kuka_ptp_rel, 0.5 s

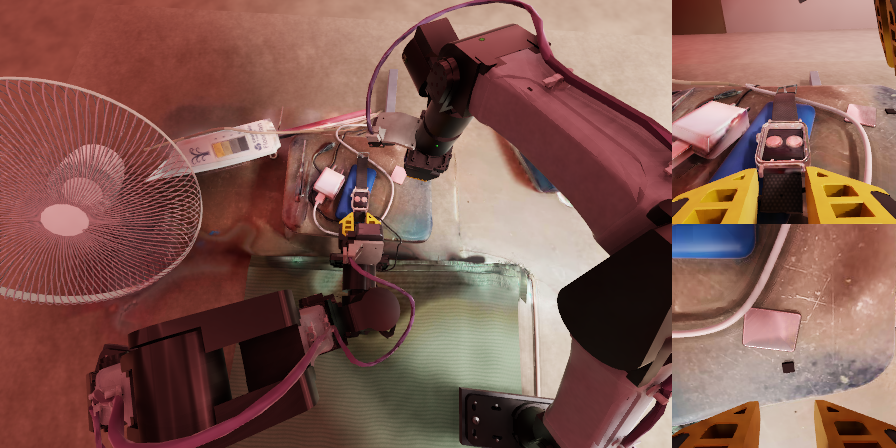R joints 26 132 114 -69 0 -54, 415 -109 54, 5 2 -100, 98 -18 5, 23. L joints -67 136 51 70 -70 -14, 306 -12 26, 99 7 -9, 7 -100 -1, 20. Camera 153 1 544, 26 5 -96, 11 -99 -3

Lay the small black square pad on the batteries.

R: PTP_REL {A1 0.07, A2 -0.07, A3 -0.27, A4 0.14, A5 0.01, A6 0.05}
R: GRIP(22.3)
L: GRIP(15.2)
